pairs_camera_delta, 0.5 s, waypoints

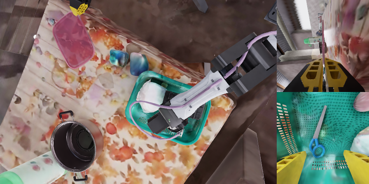R 174 39 893, 32 -9 94, -92 -28 28, 91. L -249 -320 961, -38 87 32, 41 -15 90, 2. Camera 696, -38 10 -92

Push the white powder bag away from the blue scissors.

R: position x=+8 y=+3 z=+0 rotation rx=-1.6 ry=+0.8 rz=-1.8 grip=-33 | L: position x=+0 y=+0 z=+0 grip=-2
